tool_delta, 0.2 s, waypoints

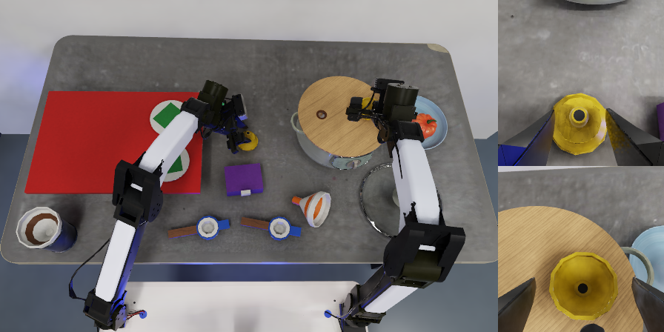R 351 798 505, 9 70 71, 99 -1 -11, 80. L 21 937 492, 63 77 11, 19 -1 -98, 41. Camera 993, 3 92 38, 100 -3 0

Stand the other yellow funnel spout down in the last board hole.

R499501492500497500501 L500499506501499500501
